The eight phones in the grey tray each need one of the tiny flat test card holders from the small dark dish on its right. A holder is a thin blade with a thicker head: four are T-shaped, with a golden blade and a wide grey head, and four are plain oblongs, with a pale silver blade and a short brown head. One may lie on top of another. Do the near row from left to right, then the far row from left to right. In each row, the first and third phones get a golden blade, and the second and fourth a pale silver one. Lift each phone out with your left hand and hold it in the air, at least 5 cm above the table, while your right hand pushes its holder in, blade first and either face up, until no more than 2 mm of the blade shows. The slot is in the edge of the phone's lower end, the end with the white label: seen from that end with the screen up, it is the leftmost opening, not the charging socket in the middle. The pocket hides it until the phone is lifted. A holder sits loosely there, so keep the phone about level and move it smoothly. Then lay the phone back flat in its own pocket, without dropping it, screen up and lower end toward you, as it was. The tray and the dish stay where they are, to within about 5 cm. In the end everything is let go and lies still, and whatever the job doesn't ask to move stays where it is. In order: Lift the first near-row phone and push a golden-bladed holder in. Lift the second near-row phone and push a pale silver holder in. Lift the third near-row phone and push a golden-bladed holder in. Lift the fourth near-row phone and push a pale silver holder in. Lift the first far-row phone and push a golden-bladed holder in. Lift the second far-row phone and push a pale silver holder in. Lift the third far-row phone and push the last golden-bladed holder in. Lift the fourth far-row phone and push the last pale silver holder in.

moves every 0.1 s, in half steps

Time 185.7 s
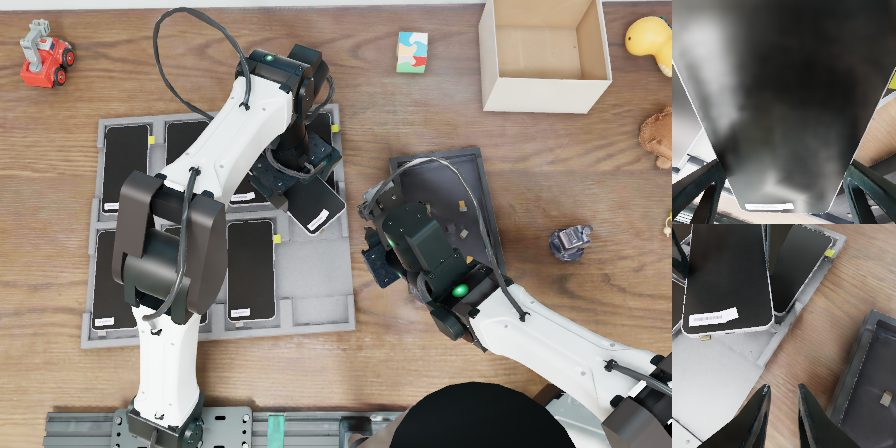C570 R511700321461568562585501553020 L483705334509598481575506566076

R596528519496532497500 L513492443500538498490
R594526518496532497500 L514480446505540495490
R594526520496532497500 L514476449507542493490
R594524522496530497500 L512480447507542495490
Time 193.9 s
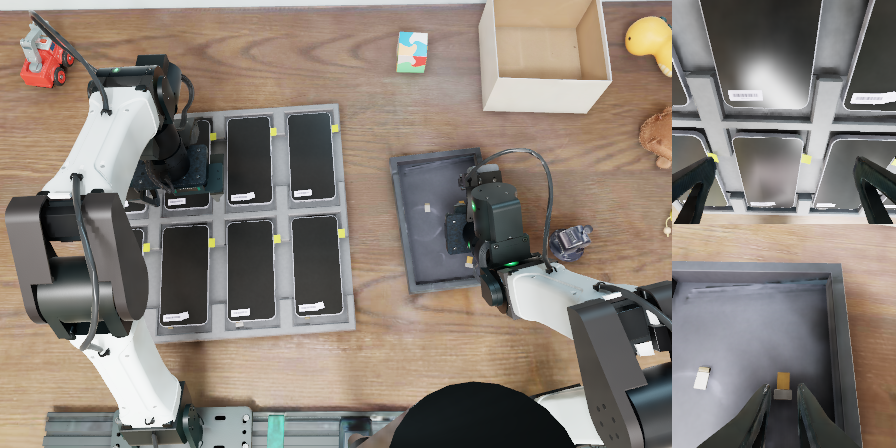C570 R548717335493571570599500510020 L436705334501599485600501509091

L429490540504506499500
L420490547504506499500
L432492534
L434492534
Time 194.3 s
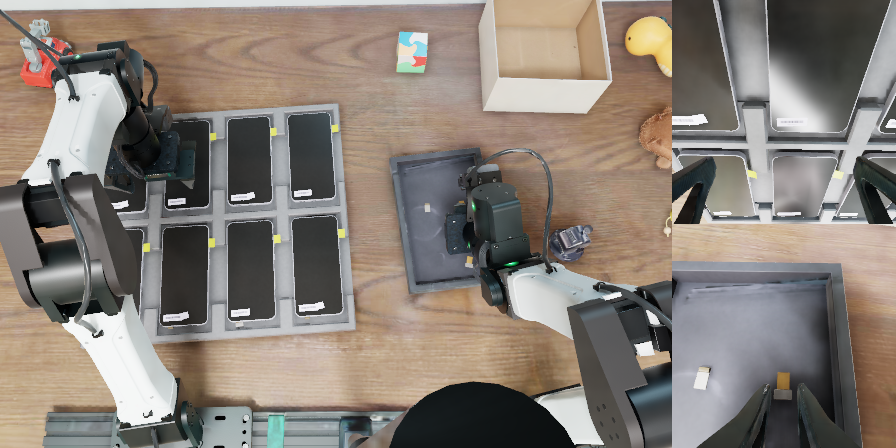C570 R548717335493571570599500510020 L426706339501599486600500508091

L431490538
L422492547506504501500
L432494534
L441504527
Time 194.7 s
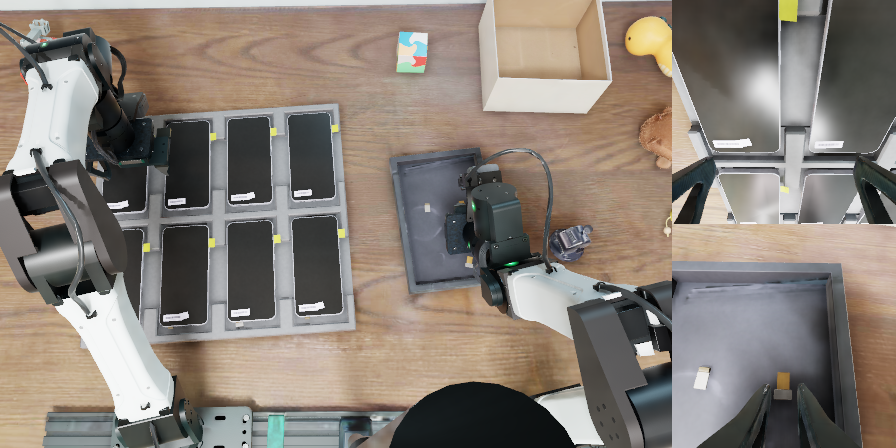C570 R548717335493571570599500510020 L415706346501599487600500507091

L450510525
L454516523
L457514518
L463506515
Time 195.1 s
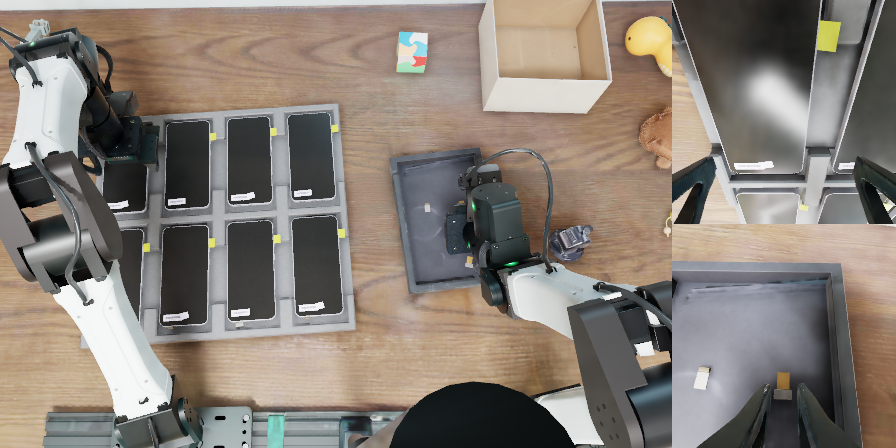C570 R548717335493571570599500510020 L410710349501599487600500506091

L474504512
L483506507
L487508506
L487510504
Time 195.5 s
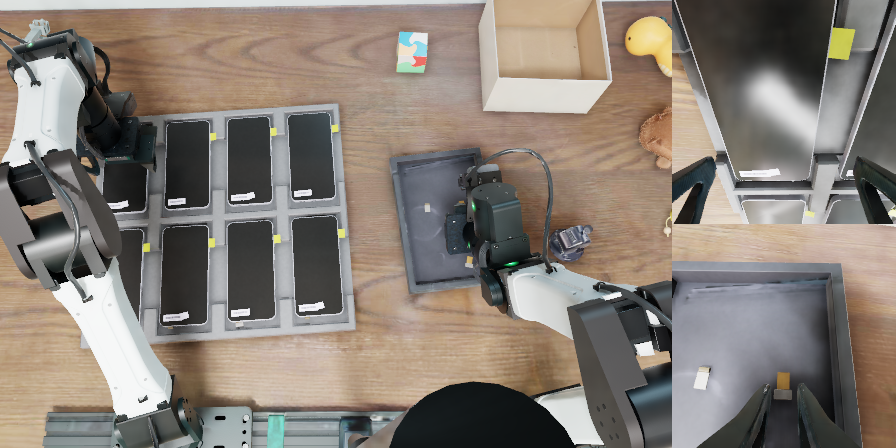C570 R548717335493571570599500510020 L408712350501599487600500505091

L488514502
L490520498
L491520493498498498500
L492516489
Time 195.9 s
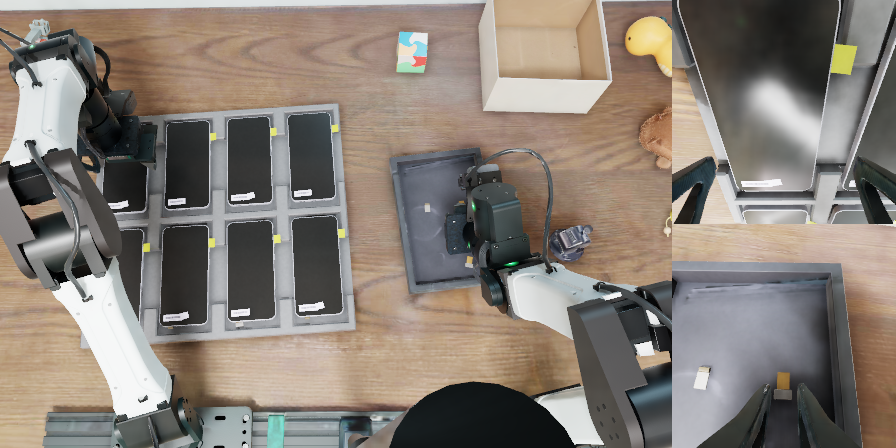C570 R548717335493571570599500510020 L408713351501599489600500505091

L492512489
L493510491
L493510491
L493508491
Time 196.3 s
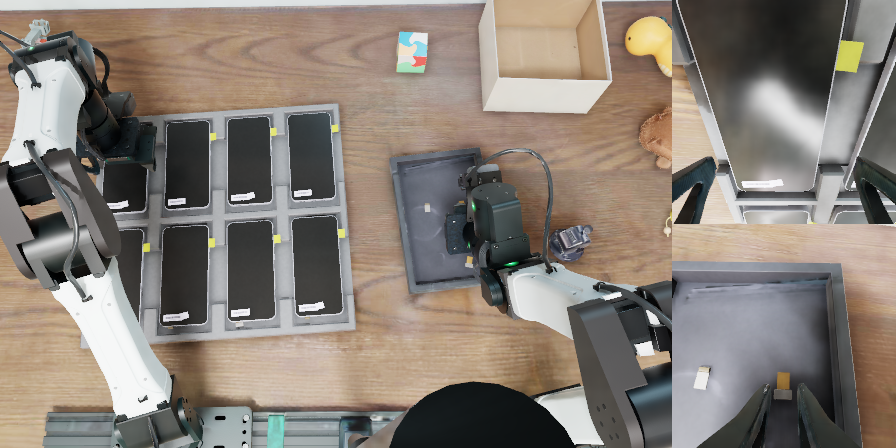C570 R548717335493571570599500510020 L407714350501599488600500506091

L495508493
L499506496
L502504498
hold
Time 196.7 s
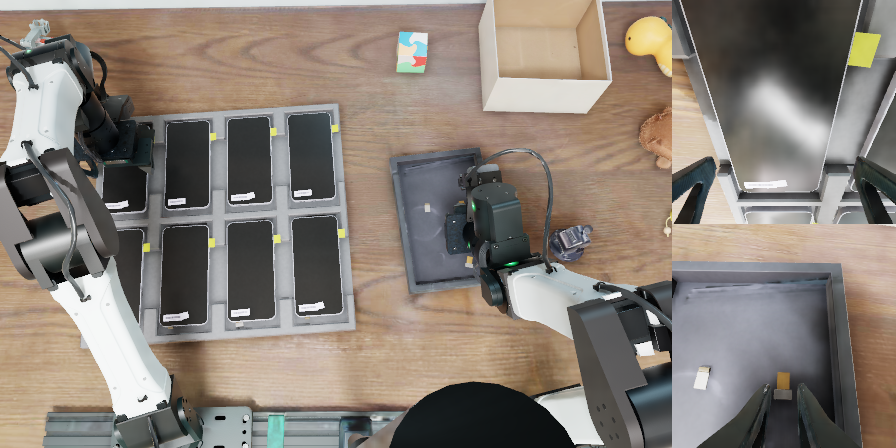C570 R548717335493571570599500510020 L407714349501599487600500506091

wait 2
R498504500 L498504502
R498508498 L494506501
R498510498 L492508501
R499510496 L491508503
R499510494 L494504501
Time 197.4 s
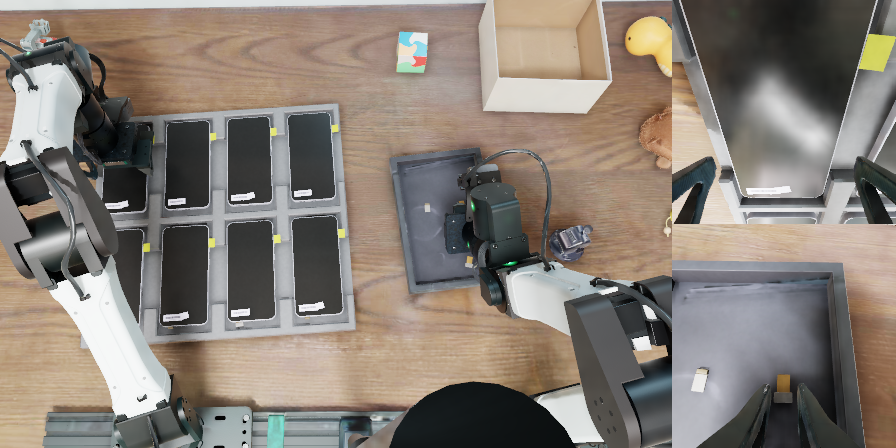C570 R547717335492571570599500510020 L406716349501599487600499506091

R499508494 L495500503
R499508492 L497498504
R499508492 L497498504
R499508492 L497496504
R499508492 L497496504
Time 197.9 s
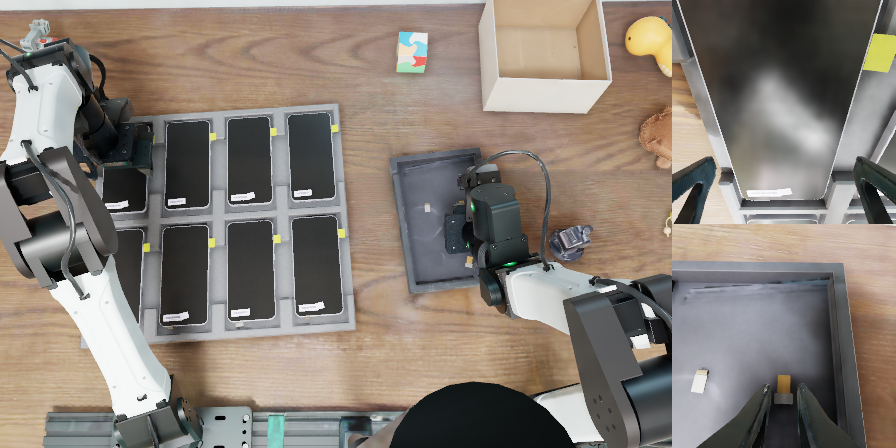C570 R547717335492571570599500510020 L406716349501599487600499506091

R499508492 L497496504
R499504496 L497496504
L499496504
L499496504
L499496504
L499496504
L499496504
L499496504
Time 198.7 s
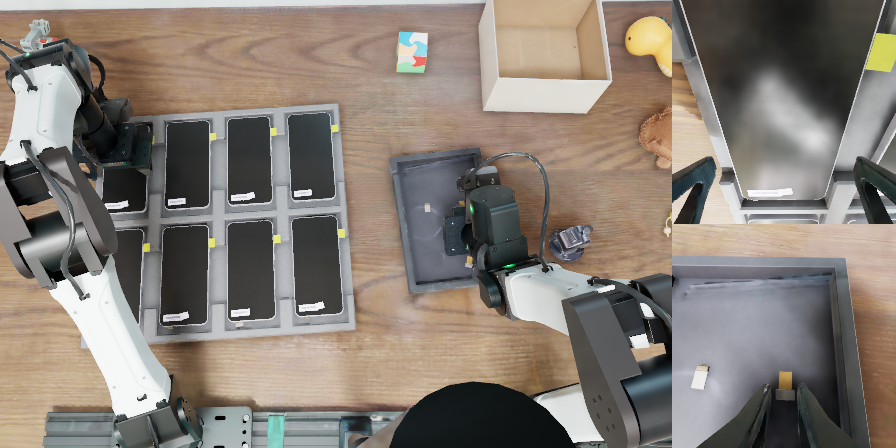C570 R547718335492571570599500510020 L405716349501599487600499506091

L500502502
L500506500
L500512500
L503516496
L503520492
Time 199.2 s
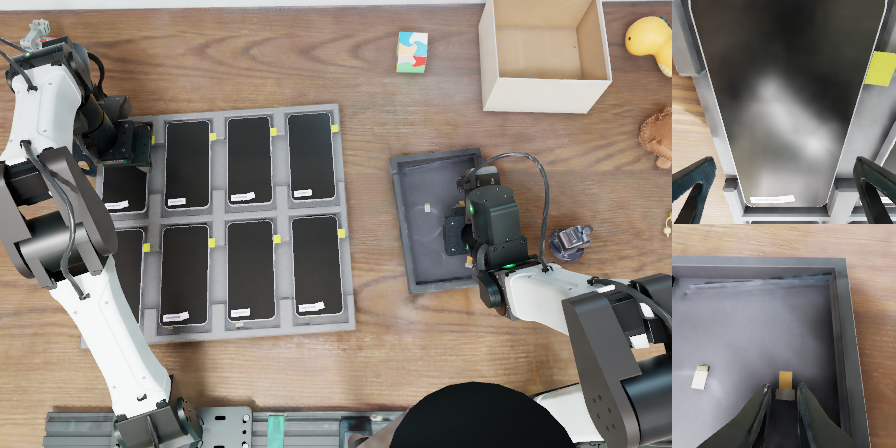C570 R547718335492571570599500510020 L405717351501599490600500506091

L503524490
L506522489
L506518487
L506514487
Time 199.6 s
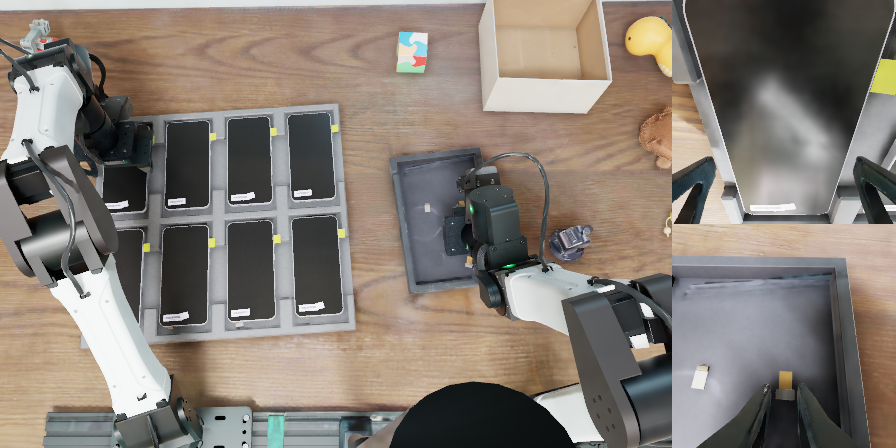C570 R547718335492571570599500510020 L405718351501599490600500506091

L506512487
L506512487
L506510487
L503506490
L503504496
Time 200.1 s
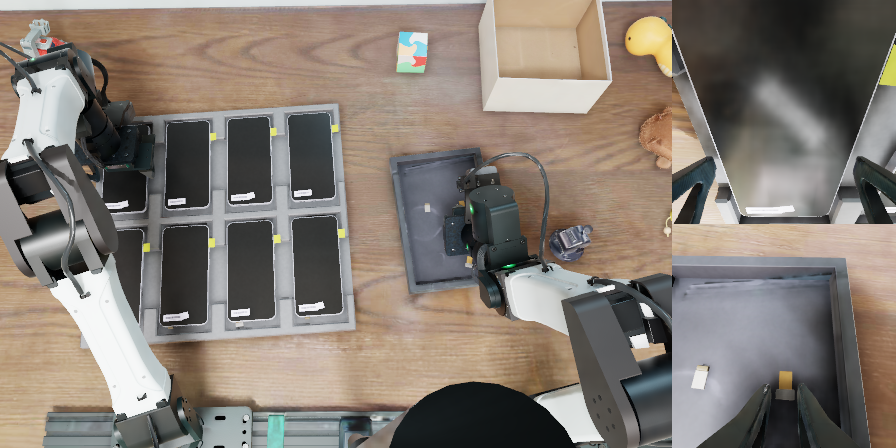C570 R547718335492571570599500510020 L405720350501599487600499506091

hold
hold
hold
R500502498500500500480 L500500500500500500469
R500502498500500500480 L500498500500500500469
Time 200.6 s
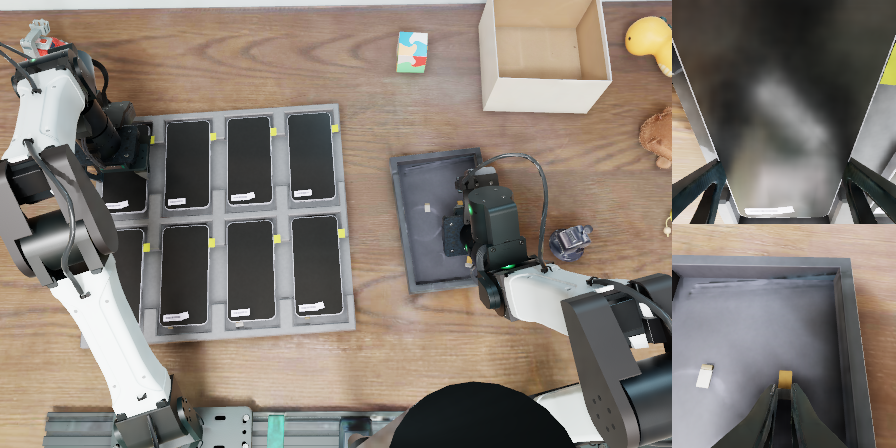C570 R546718335492571570599501511011 L405720350501599487600499506075

R506500501498502500490 L500498500500500500485
R506500501498502500490 L500498500500500500485
R504500501500502500490 L500498500500500500485
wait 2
R503480505 L500478500
R500462510 L500456500
R478428511504492501490 L522424501502488500490
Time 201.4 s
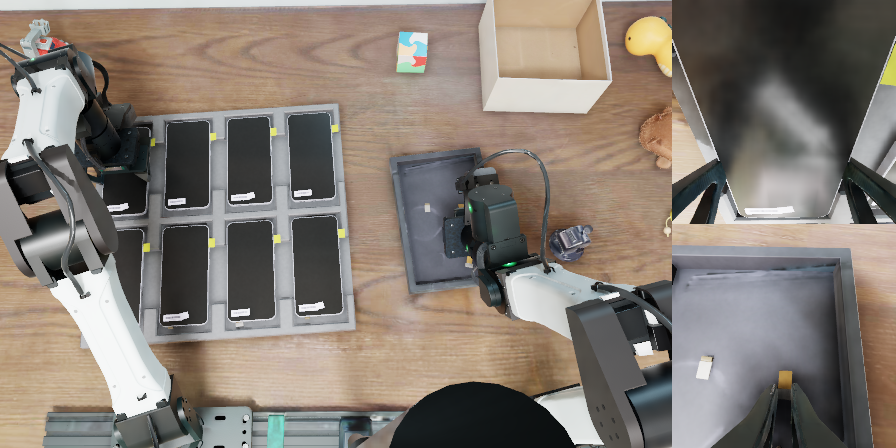C570 R547718333492573567599500511011 L406719348502599485600499506076

R457396516514484504490 L543398509508478503490
R433394514523478508490 L562404520513470506490
R415400515531474511490 L583412525519472507490
R409422500527474510490 L604416524522476503490
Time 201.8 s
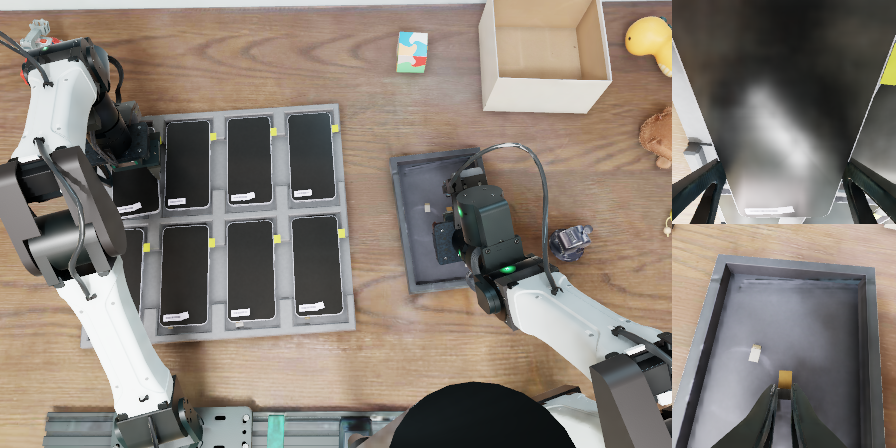C570 R539710329485574566598500521011 L415713346502598481598501518076

R435442500519482507490 L582430517518480501490
R439450491517486507490 L570446507514476500490
R436456482515486506490 L571456501512472502490
R427454475517482509490 L579454498512470502490
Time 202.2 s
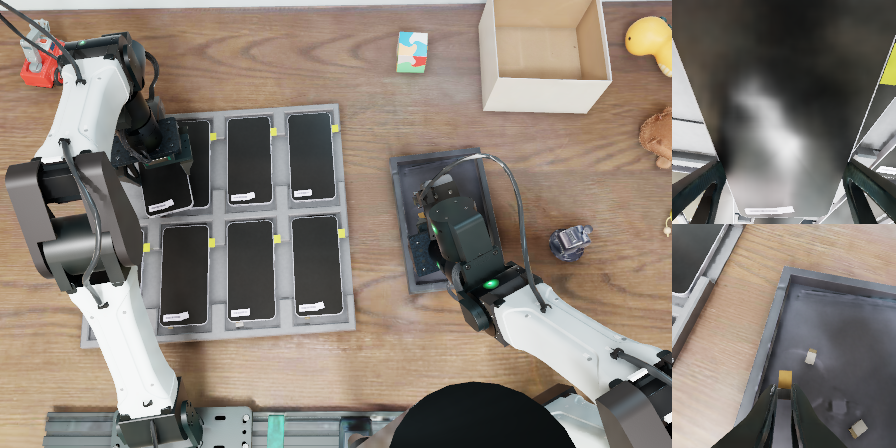C570 R529707325477571566595501531011 L425711346504598482597501526076

R450460484515490508490 L570450507514476502490
R450462484515490508490 L572448507514476500490
R441460479515488508490 L574450503514472500490
R427456473517484509490 L585452501514470500490
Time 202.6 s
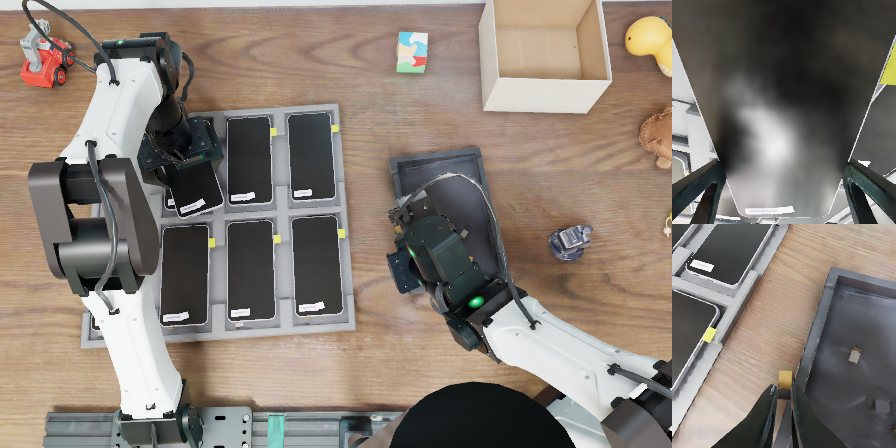C570 R519706318469570565591501542011 L439709345504598483593503537076

R446456486517490509490 L570452503514476500490
R446458494517492511490 L570450503512476500490
R438456499517490511490 L573452501512472500490
R422456496517486511490 L587452501512470500490
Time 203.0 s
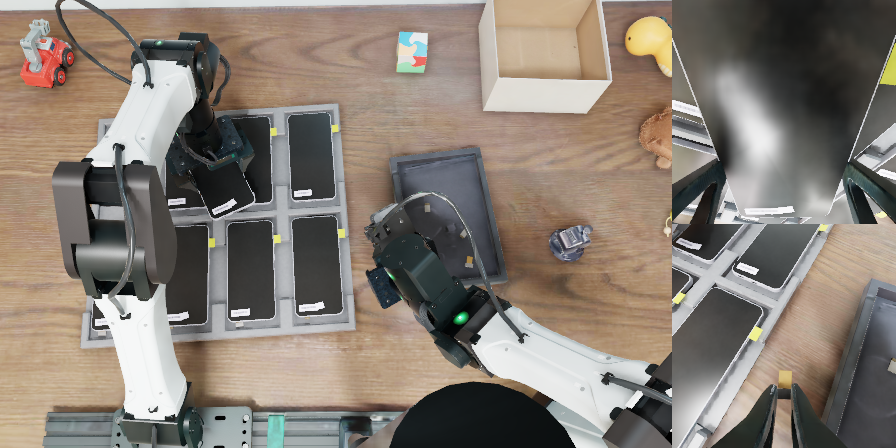C570 R510705313463568564587500550011 L450709344504598483589504546076

R437460505515490510490 L571452501512476500490
R444452524514494512490 L571452501514474498490
R444444538516496513490 L574450503514472498490
R437444541516494515490 L585448499514470498490
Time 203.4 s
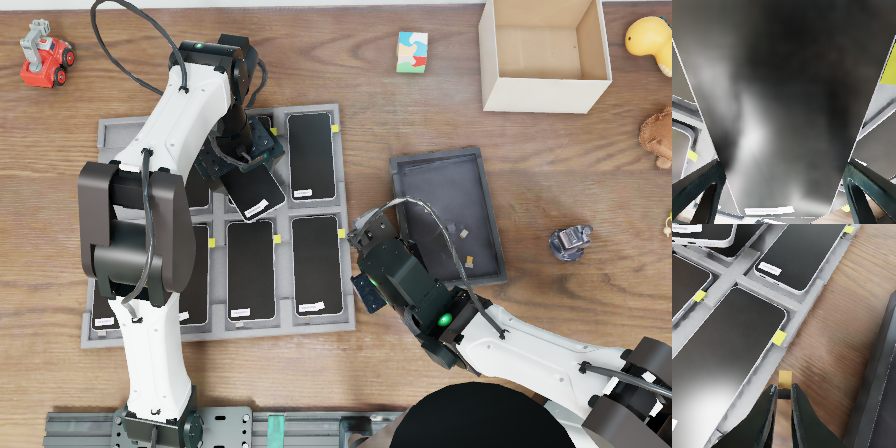C570 R505706313461568562585500553011 L460708343504599484584505553076

R444446534514494512490 L571450501512476498490
R453450529512496512490 L565450500512478498490
R457450528512496512490 L556450504515478496490
R460452526513496510490 L556450506517478496490
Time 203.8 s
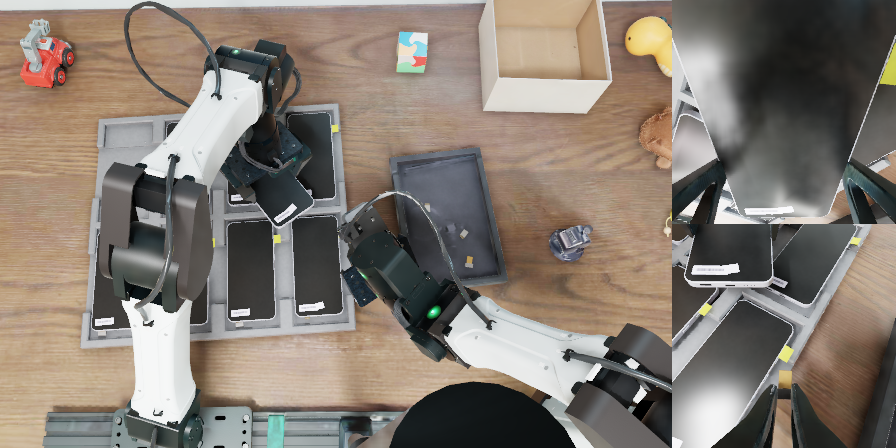C570 R502705315460567563584500554011 L470708340505598483579507561076

R460452526513496510490 L554450506517482496490
R460450524512496512490 L546448505517484496490
R464450523512498512490 L533448509515488496490
R466452521512498512490 L527448508515488494490
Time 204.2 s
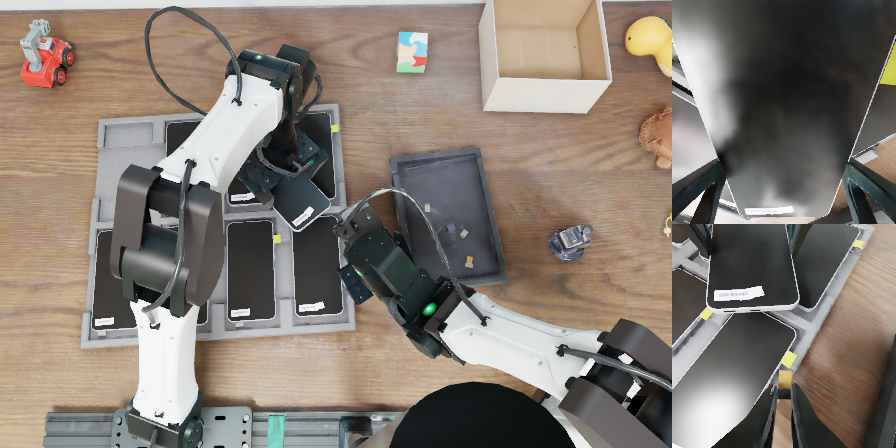C570 R500705316460567562584500554011 L477708338504599484575508566076

R468452521512498512490 L527450510517490494490
R470452522513498510490 L529448508517492494490
R470450522513498510490 L532450505515492494490
R475460516511498510490 L530452503513492494490
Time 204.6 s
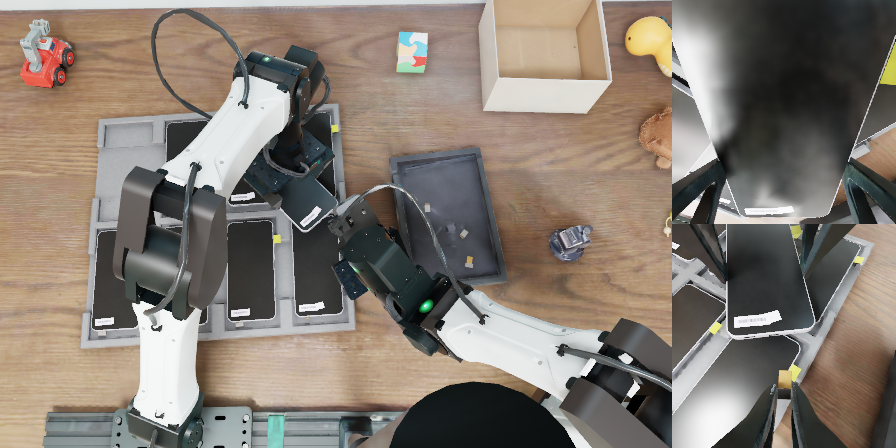C570 R498703317458565564584501554011 L479707338504599485572507569076

R486474510507498505490 L528452504513494494490
R495488503 L521452507515496494490
R498490502 L517452509515496494490
R500492502 L513452510515498494490
